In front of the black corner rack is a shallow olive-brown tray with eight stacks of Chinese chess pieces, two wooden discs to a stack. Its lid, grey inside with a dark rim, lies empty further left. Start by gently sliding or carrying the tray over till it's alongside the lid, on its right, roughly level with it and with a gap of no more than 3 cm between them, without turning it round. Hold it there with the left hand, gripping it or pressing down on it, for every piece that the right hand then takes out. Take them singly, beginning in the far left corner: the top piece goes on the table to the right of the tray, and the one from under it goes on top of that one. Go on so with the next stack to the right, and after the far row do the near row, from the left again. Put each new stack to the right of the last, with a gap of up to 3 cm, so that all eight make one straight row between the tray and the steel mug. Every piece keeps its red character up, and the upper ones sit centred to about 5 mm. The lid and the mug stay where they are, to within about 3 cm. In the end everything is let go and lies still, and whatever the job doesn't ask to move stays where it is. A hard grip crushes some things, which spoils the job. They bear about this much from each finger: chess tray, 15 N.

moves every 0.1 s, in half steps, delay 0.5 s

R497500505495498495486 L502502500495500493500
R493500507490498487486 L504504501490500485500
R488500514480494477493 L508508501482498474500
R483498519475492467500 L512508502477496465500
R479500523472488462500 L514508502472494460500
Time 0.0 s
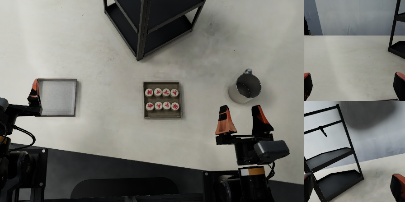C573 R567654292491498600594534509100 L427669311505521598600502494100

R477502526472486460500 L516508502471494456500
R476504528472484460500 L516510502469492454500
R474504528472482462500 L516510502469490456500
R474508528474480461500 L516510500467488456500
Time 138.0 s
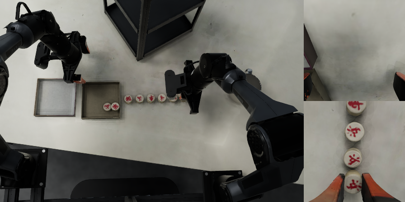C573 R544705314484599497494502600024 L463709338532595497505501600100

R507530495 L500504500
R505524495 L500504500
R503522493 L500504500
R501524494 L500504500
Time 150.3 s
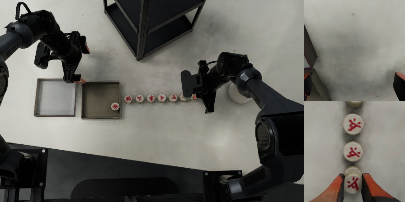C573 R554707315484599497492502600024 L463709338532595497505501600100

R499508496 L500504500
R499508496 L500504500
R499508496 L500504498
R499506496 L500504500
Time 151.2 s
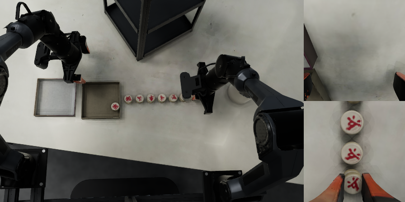C573 R554711315484599497492501600024 L463709338532595497505501600100

L500504500
L500504500
R500500500500500500514 L500504500
R500500500500500500513 L500504500
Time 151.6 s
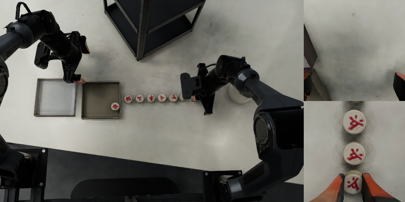C573 R554711315483599496493502600024 L463709338532595497505501600100

R500500500500500500508 L500504500
L500504500
L500504500
L500504500
R500480498 L500504500
R500460500 L500504500
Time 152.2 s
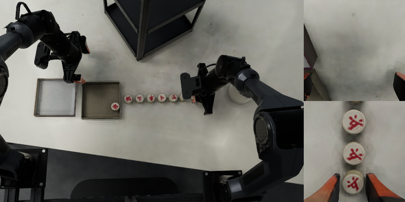C573 R554711315483599496493502600035 L463709338532595497505501600100

R477456495 L500504500
R457458494 L500504498
R434470492 L500504500
R420480490 L500504500
R424486491 L500504500
R422488491502500498500 L500504500
R420488492 L500504500
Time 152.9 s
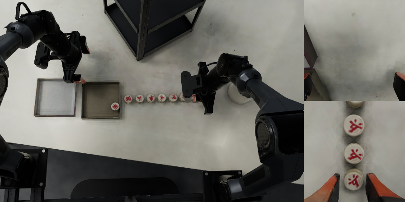C573 R552708314483598497494502600035 L463709338532595497505501600100

R424490495 L500504500
R422494493501502496500 L500504500
R420494494 L500504500
R424494493 L500504500
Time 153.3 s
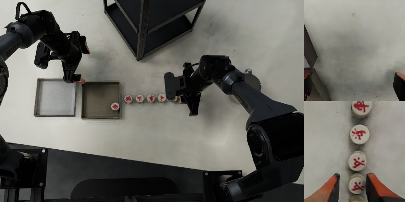C573 R540706312483598496493503600035 L463709338532595497505501600100

R422494491 L500504500
R420494490 L500504500
R426494489501500496500 L500504500
R424494489 L500504500
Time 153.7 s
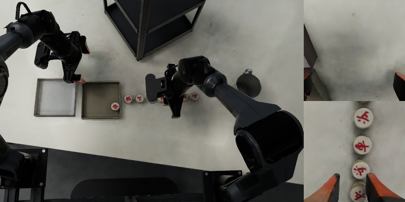C573 R528705310484599496493503600035 L463709338532595497505501600100

R421494487 L500504500
R426494489 L500504500
R430496490501502496500 L500504500
R436498491 L500504500
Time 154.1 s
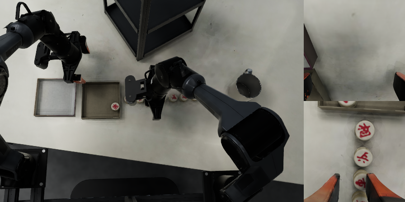C573 R515705309484599497494502600035 L463709338532595497505501600100

R444498492 L500504500
R454498493 L500504500
R465496495 L500504500
R471498496 L500504500
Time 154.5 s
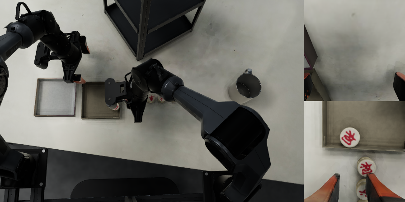C573 R502706307486599497494502600035 L463709338532595497505501600100

R475498498 L500504500
R484498498 L500504500
R492500499 L500504500
R496504501 L500504500
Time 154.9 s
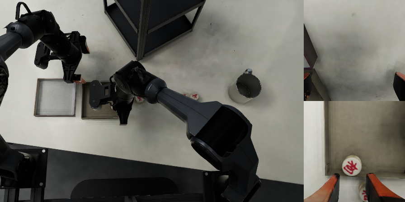C573 R492707305487599497495502600035 L463709338532595497505501600100

R496506503 L500504500
R496510503 L500504500
R496510503 L500504500
R496506503 L500504500
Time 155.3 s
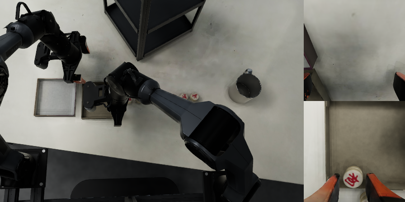C573 R488708304487599497496502600035 L463709338532595497505501600100

L500504500
L500504500
L500504500
L500504500
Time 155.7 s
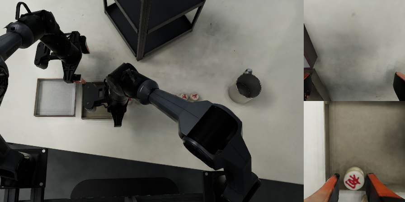C573 R489710304488599496496503600035 L463709338532595497505501600100

L500504500
L500504500
L500504500
L500504500
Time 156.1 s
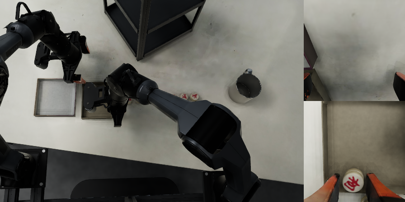C573 R489710304488599496496503600035 L463709338532595497505501600100

L500504500
L500504500
L500504500
L500504500
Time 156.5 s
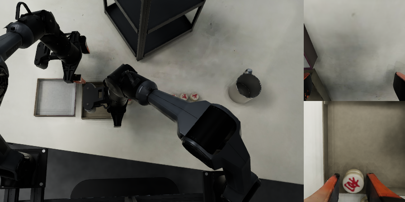C573 R488710304488599497495502600035 L463709338532595497505501600100

R500498500500500500480 L500504500
R500498500500500500480 L500504500
R500498500500500500491 L500504500
R500498500500500500493 L500504500
R500498500500500500493 L500504500
R500498500500500500493 L500504500
R498484500 L500504500
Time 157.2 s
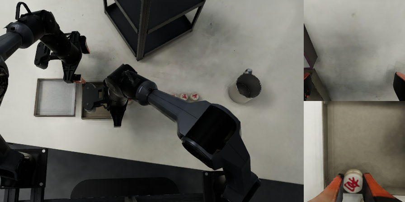C573 R488710304488599497495502600026 L463709338532595497505501600100

R494470499 L500504500
R494462499 L500504500
R496460501 L500504500
R523476503 L500504500
R549490505 L500504500
R574500509 L500504500
R587504513 L500504500
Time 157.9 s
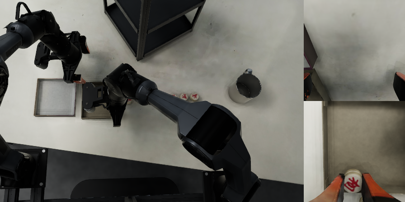C573 R488709305488599498495502600024 L463709338532595497505501600100

R577502517 L500504500
R575498515 L500504500
R577498515 L500504500
R572498512 L500504500
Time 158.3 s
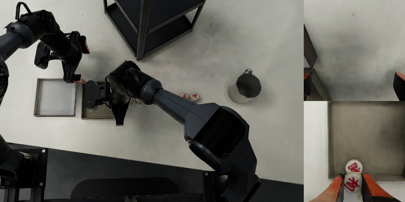C573 R490705304488599498495502600024 L463709338532595497505501600100

R575500513498498502490 L500504500
R577500513 L500504500
R570500510 L500504500
R574500509 L500504500
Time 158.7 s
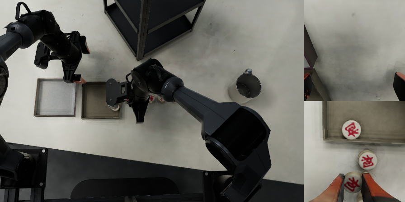C573 R506705307490599497495502600024 L463709338532595497505501600100

R576500511 L500504500
R572500512 L500504500
R574500511 L500504498
R576498511501498504490 L500504500
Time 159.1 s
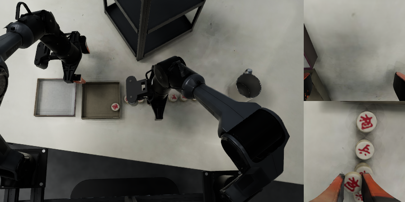C573 R519705309490599497494503600024 L463709338532595497505501600100

R572500510 L500504500
R574500509 L500504500
R576500509 L500504500
R572500508 L500504500
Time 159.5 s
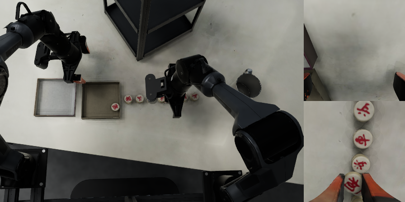C573 R532705311489599496494503600024 L463709338532595497505501600100

R572504508 L500504500
R570506506 L500504500
R564508507 L500504500
R549508503 L500504500
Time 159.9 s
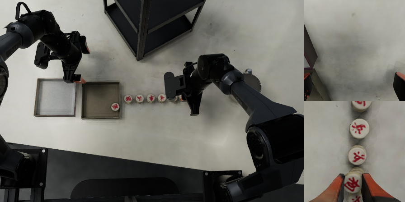C573 R545705313488599497493503600024 L463709338532595497505501600100

R530520500 L500504500
R518530497 L500504500
R512534496 L500504500
R510530497 L500504500
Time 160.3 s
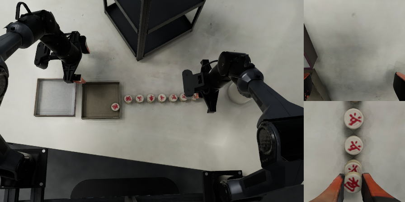C573 R557705315487599498493501600024 L463709338532595497505501600100

R506522497 L500504500
R501522496 L500504500
R499524494 L500504500
R499526494 L500504500
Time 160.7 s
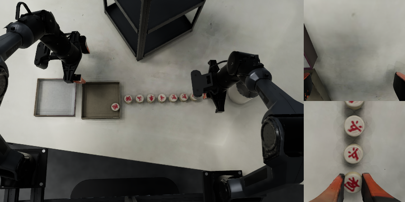C573 R562707315487599497492502600024 L463709338532595497505501600100

R499526494 L500504500
R499518496 L500504500
R499512496 L500504500
R499510494 L500504500
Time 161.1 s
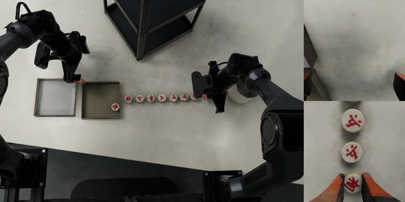C573 R563710316487599498492501600024 L463709338532595497505501600100

R499508494 L500504498
R499508494 L500504500
R499506494 L500504500
R501504496 L500504500
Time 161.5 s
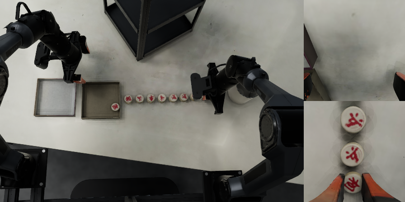C573 R563712316487599498492501600024 L463709338532595497505501600100

L500504500
L500504500
L500504500
L500504500
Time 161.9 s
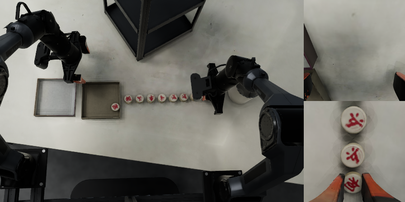C573 R563713316487599497493502600024 L463709338532595497505501600100

L500504500
L500504500
L500504500
R500500502500498500514 L500504500
R500500502500498500513 L500504500
R500500500500498500508 L500504500
L500504500
L500504500
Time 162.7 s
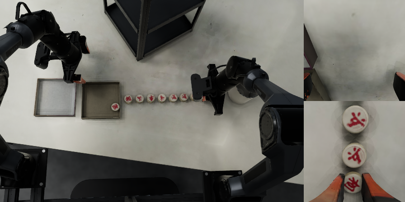C573 R563713315486599497493502600024 L463709338532595497505501600100

L500504500
R500478502 L500504500
R500458500 L500504500
R488446500 L500504500
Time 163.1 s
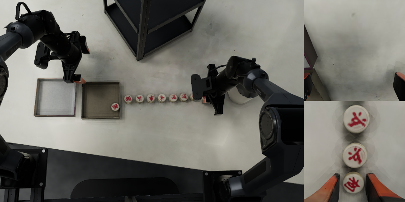C573 R563713315486599497492502600035 L463709338532595497505501600100

R478442499 L500504500
R451460495 L500504500
R428478490 L500504500
R424488489500502498500 L500504500
R422490489 L500504498
R418490492 L500504498
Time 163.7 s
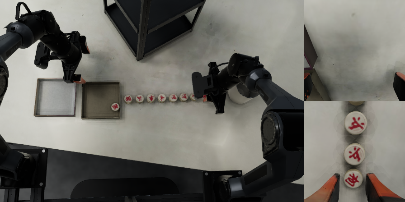C573 R562709315485599497493502600035 L463709338532595497505501600100

R422490495 L500504500
R419490496 L500504500
R417492496 L500504500
R421494498 L500504500
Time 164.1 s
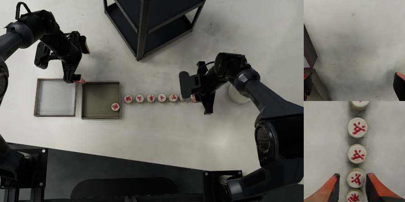C573 R551706313486599495492504600035 L463709338532595497505501600100

R421496496 L500504500
R418496494 L500504500
R421496496 L500504500
R418496494 L500504500
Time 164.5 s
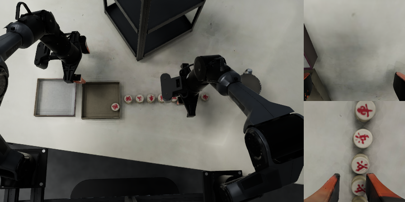C573 R538705311487599495493504600035 L463709338532595497505501600100

R416496494504502497500 L500504500
R422496491 L500504500
R422496489 L500504500
R419496488 L500504500
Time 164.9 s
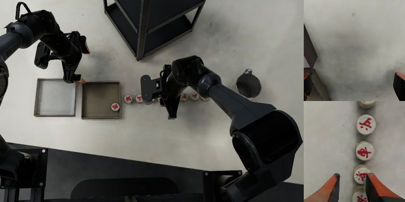C573 R524705309487599496493503600035 L463709338532595497505501600100

R424496489 L500504500
R424498489500502498500 L500504500
R428502490 L500504500
R434502492 L500504500
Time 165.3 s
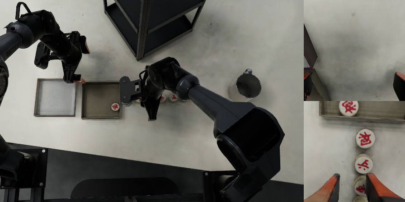C573 R512705308487599497494502600035 L463709338532595497505501600100

R448502491 L500504500
R463502493 L500504500
R473502496 L500504500
R486508498 L500504500
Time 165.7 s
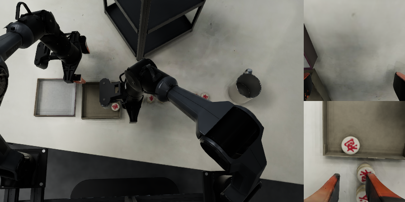C573 R497706306487599497495502600035 L463709338532595497505501600100

R494514499 L500504500
R496514501 L500504500
R498514500 L500504500
R498516502 L500504500
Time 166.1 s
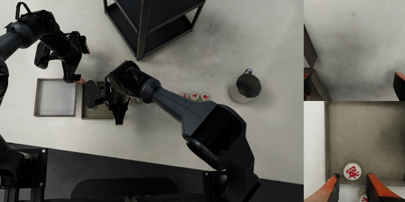C573 R489707305487599497495503600035 L463709338532595497505501600100

R498518500 L500504500
R498514500 L500504500
R498510500 L500504500
R496508501 L500504498
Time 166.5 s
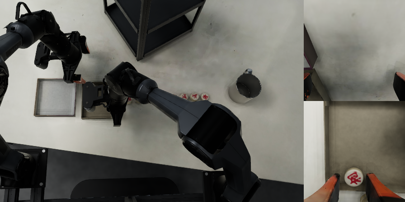C573 R488709304488599496495504600035 L463709338532595497505501600100

R498506500 L500504498
R498504500 L500504500
L500504500
L500504500
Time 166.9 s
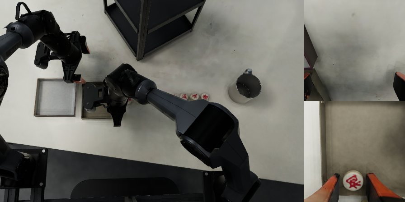C573 R488712305489599496496503600035 L463709338532595497505501600100

L500504500
L500504500
L500504500
L500504500
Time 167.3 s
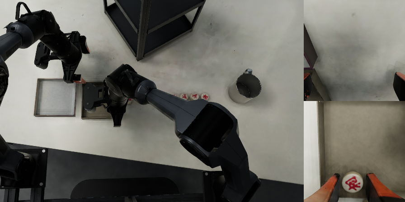C573 R488713305489599496496503600035 L463709338532595497505501600100

L500504500
L500504500
L500504500
L500504500
L500504500
R500500500500500500481 L500504500
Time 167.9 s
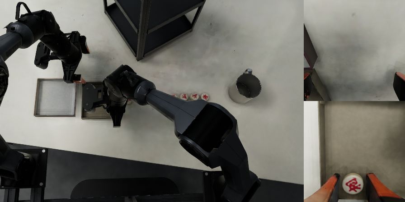C573 R488713305489599497495503600035 L463709338532595497505501600100

R500500500500500500481 L500504500
R500500500500500500490 L500504500
R500500500500500500493 L500504500
R500500500500500500493 L500504500
R500500500500500500493 L500504500
R498480500 L500504500
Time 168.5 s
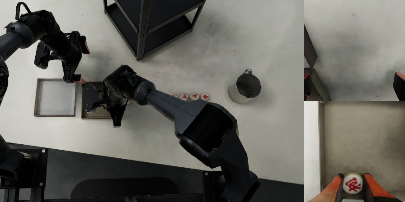C573 R488713305489599497495502600025 L463709338532595497505501600100

R496460499 L500504500
R496448499 L500504500
R496440501 L500504500
R507458503 L500504500
R519478503 L500504500
R546488507 L500504500
R572494512 L500504500
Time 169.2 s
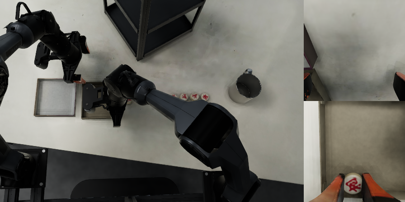C573 R488711305489599497495502600024 L463709338532595497505501600100

R579494515 L500504500
R580492519 L500504500
R579492517 L500504500
R575492515 L500504500
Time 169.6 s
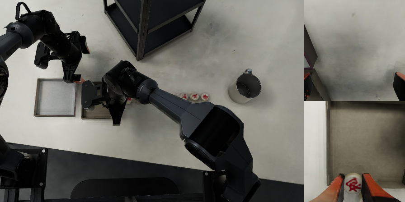C573 R489706305489599497495502600024 L463709338532595497505501600100

R575492515 L500504500
R577492515501498506490 L500504500
R575492513 L500504500
R577492513 L500504500
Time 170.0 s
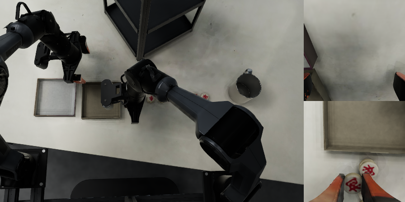C573 R503706306491599497495503600024 L463709338532595497505501600100

R579494513 L500504500
R575494513 L500504500
R575494513 L500504500
R577492515 L500504500
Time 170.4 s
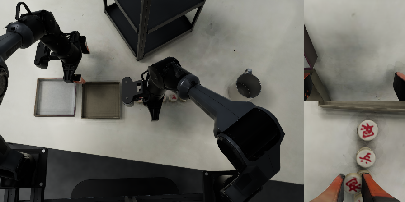C573 R515706308490599496494503600024 L463709338532595497505501600100

R575494513 L500504500
R577494513 L500504500
R578494511500498502490 L500504500
R576494511 L500504500
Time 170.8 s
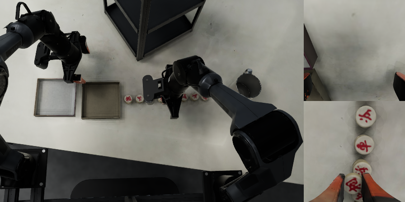C573 R528706310489599496493503600024 L463709338532595497505501600100

R574496509 L500504500
R568500508 L500504500
R559502503 L500504500
R551502501 L500504500
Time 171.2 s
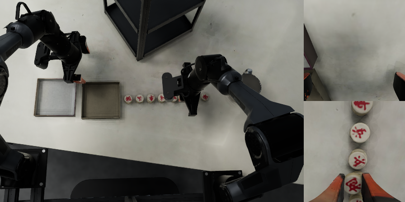C573 R543705312488599496493503600024 L463709338532595497505501600100

R536502499 L500504500
R526508498 L500504500
R520514497 L500504500
R516518498 L500504500
